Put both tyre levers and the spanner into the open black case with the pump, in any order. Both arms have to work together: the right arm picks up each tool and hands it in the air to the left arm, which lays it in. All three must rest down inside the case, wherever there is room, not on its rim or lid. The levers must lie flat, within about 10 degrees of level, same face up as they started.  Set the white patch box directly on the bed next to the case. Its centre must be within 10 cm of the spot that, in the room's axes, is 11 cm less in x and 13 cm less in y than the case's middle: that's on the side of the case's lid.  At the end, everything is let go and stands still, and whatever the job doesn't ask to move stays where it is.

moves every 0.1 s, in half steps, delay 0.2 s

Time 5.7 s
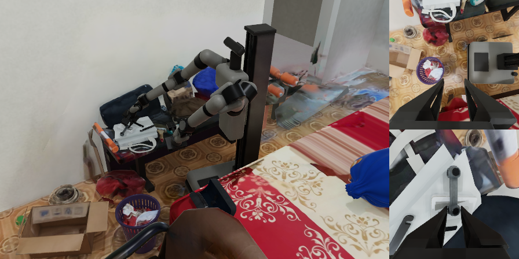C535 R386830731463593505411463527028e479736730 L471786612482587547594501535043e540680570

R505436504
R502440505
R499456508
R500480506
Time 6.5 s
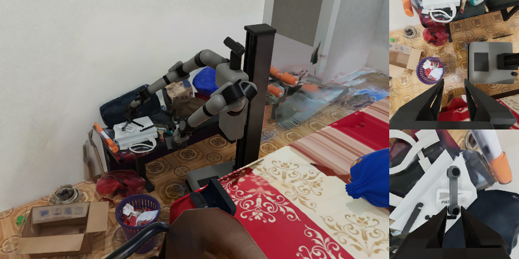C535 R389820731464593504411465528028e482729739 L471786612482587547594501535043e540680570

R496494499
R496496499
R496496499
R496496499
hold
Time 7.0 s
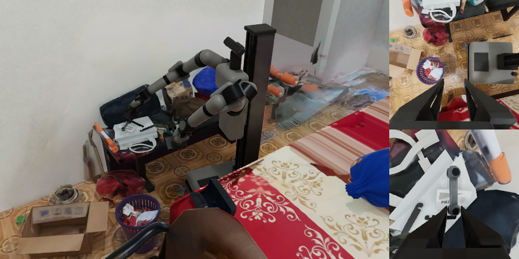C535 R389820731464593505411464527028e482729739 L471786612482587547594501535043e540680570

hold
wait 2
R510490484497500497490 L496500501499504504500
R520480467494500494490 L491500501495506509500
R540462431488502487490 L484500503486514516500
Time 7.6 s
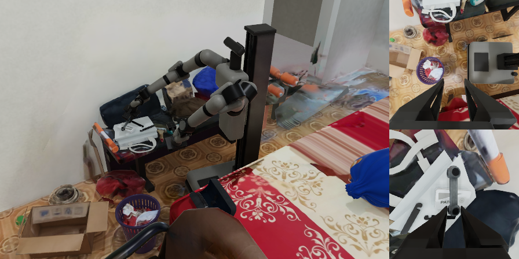C535 R389819731464593505411464528028e482728740 L471786612482587547594501535043e539680570

R555450413483504483490 L478498503481518523500
R563450397478502479490 L477498504481520523500e495504502
R564456400478504477490 L476498502481520523500e498508499
R570464402479504475490 L476498502480518525500
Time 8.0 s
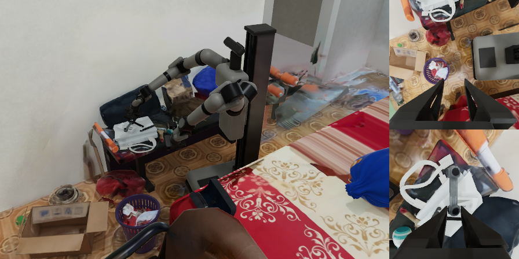C535 R398812716472596496409475532027e483723743 L469786613478589540596513525043e538680571

R570466394477504477490 L477500500480518525500
R571470392475504476490 L478500503478520524500
R569472391477504477490 L478500503478520524500
R566474390477504477490 L477498504481520523495e498516495
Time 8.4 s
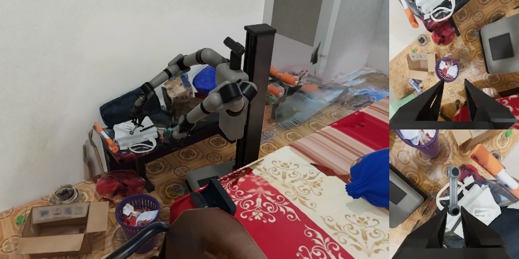C535 R412805695488598482408496538027e483720744 L464785614469590531595530509043e537680572

R564474383474504478490 L477498504481520523495e502522490
R568478384474504478490 L477498504483518524500
R571486385475504476490 L477496504483518524500
R574488384475504474490 L475496504480520525500
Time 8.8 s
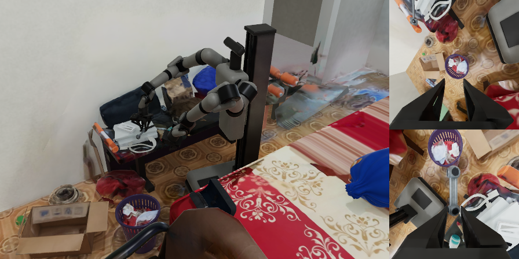C535 R425799674503594466410517540027e482723741 L460786614459588523589544490039e535682572

R572486384475506474490 L476498506480522525500e495518496
R573484382473506475490 L478498507481520523500e498524493
R575484382473504475490 L479498505481518523500
R573488392475504476490 L480496503484518522500
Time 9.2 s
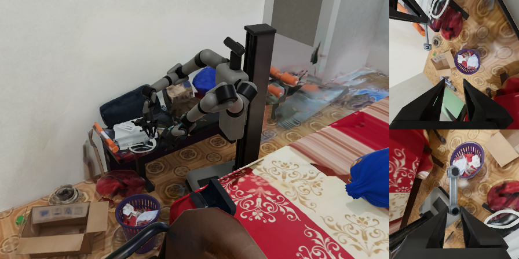C535 R439795651516586451416538539027e481732734 L456785615448584517579554471039e532683573

R565486398477504477490 L480496508484520522500e494514500
R546488427483502483490e503524469 L487498506488514515500e503520492
R530492451487502489490e497504484 L492500505495508509500
R504500484 L494498500
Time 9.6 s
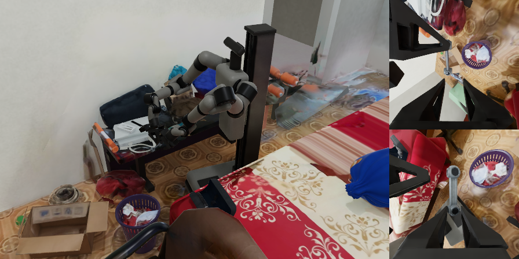C535 R452792631527573438424556533027e482744726 L452785616439578514566560455039e531685573

R497502497 L494496498
R496502499 L496494499
R496500499 L494494498
R496500499 L494496498
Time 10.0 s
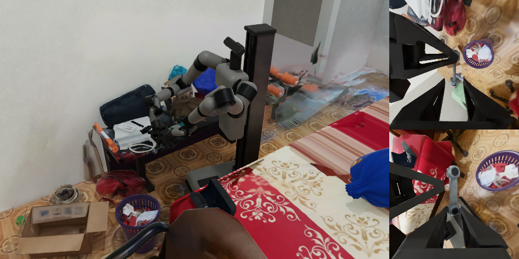C535 R455791627529571435426560532027e482744724 L452785616438577514564560453039e531687573

R496500499 L496496499
R496502499
hold
hold
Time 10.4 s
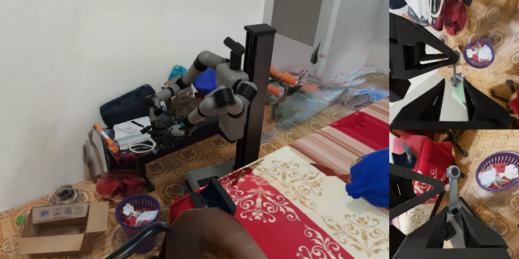C535 R455791627529570435426560532027e482744724 L452785616438577514564560452039e531687573

hold
hold
L492514505501500503483
L483528511501500503483
L484532514501500503491
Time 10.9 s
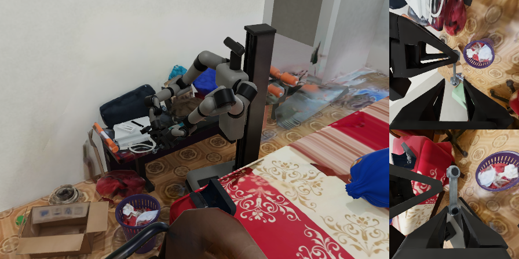C535 R455792627528570435427560532027e482744724 L451785616438577514564561453035e530687573

L493528514e490536498
L495516509502502501479e499526496
L499510502500500500479
L500502500500500500491
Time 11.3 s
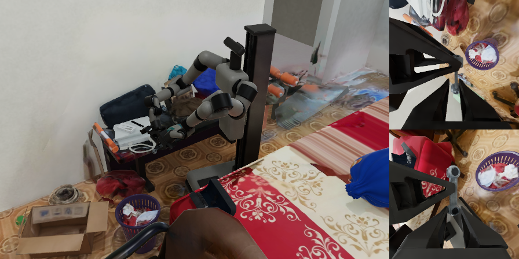C535 R454792627528570435427560532027e482744724 L448789618436575515562562453015e528692573

R502500501500500500475 L498500499500500500495
R502500501500500500476 L498500499500500500495
R502498501500500500476 L498500499500500500495
hold
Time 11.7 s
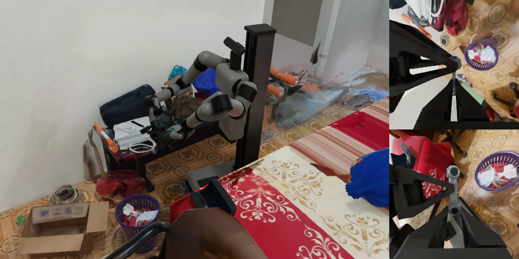C535 R454792627528571435427559533025e482744725 L448790618436576515562562453005e528694573

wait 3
R503500499500498500518
R503500499500498500518
R498500499500500500516
L505502504
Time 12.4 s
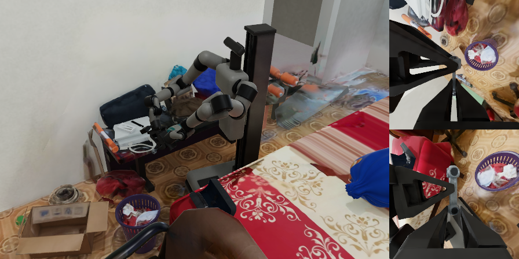C535 R454792627528571435427559533032e482744725 L448790618436575515562562453005e528694573

L505502504
L503500503
hold
R510504520 L494496481
R518506543501502503500 L485490458501498498495
R512520591505510510500 L508474414500486483495
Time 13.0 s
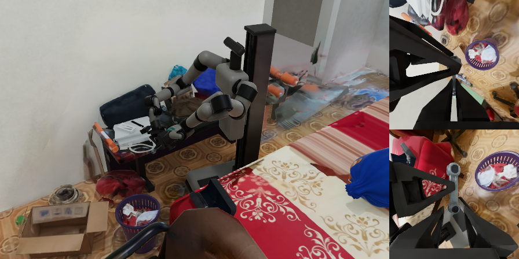C535 R454792628528571435426559533041e483744726 L448790618436575515562562453006e529693572

R492532627507518517500 L530454383498474471495
R473542650510524525500 L558442381498468465495e590436475
R471542651511526528500e558432617 L574442395501468462495e592440482
R468540648511526528500e552412602 L581444400502468460495
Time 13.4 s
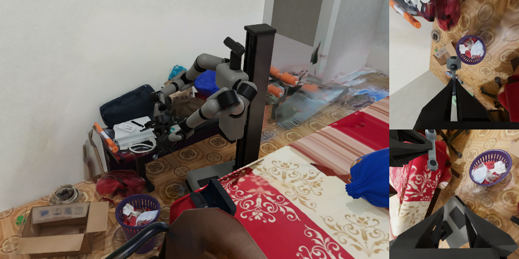C535 R455794644517573433424553538041e490741741 L453786600447585508576551460006e536686570

R466540652514526526500 L577440398499468461495
R466538652513526528500 L575438399499468461495
R471538649514526526500 L577442400499468461495
R473540652514526526500 L575446393498470465495
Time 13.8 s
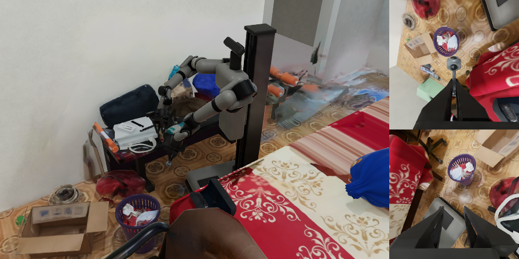C535 R447800672490576436423535554041e499725760 L471778579475597499595524481006e551673570

R469536650514524526500 L576450389498472465495
R470540653513524524500 L580458386499474468495
R465538655513526524500 L578464384498476470495
R463534648511522523500 L579476382499480474495
